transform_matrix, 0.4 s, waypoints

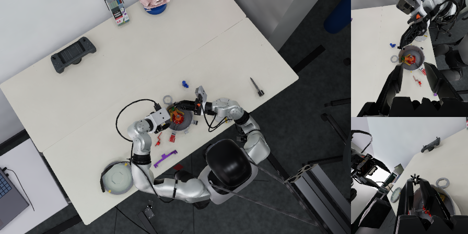R 324 -14 184, 67 73 -9, 50 -54 -67, 13. L 297 70 229, -4 -70 -72, -100 8 -2, 41. Camera 76 163 1440, 17 -10 -98, -56 -83 -1
right matrix: 0.544 0.502 0.672 0.324 -0.407 -0.543 0.735 -0.014 0.734 -0.673 -0.091 0.184; gripper: 0.013
left matrix: -0.069 -0.997 -0.037 0.297 -0.714 0.075 -0.696 0.070 0.697 -0.021 -0.717 0.229; gripper: 0.041

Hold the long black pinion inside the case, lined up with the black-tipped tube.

right matrix: 0.507 0.509 0.696 0.323 -0.491 -0.494 0.718 -0.001 0.709 -0.706 0.000 0.181; gripper: 0.000
left matrix: -0.381 -0.924 0.031 0.320 -0.734 0.282 -0.618 0.058 0.562 -0.259 -0.785 0.235; gripper: 0.042
